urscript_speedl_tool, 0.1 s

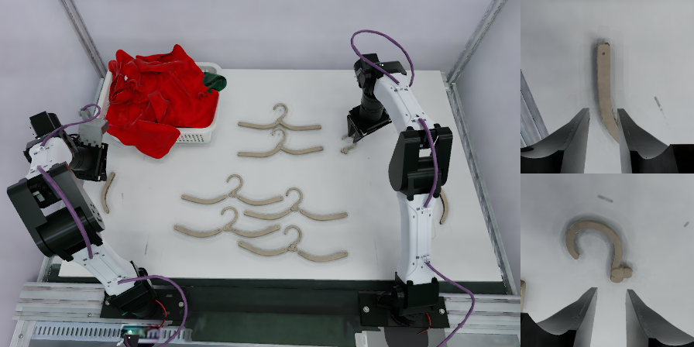R 262 889 614, 14 99 7, 39 1 -92, 24. L -446 886 492, 11 89 45, 98 0 -22, 25. Camera 947, -1 87 48, 100 1 0

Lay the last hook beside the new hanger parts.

speedl(in_tool([-0.002, 0.003, 0.006, 0.00, 0.00, 0.00]), a=5) # right
rq_move(187) # right
speedl(in_tool([0.000, 0.000, 0.000, 0.00, 0.00, 0.00]), a=5) # left
rq_move(187) # left
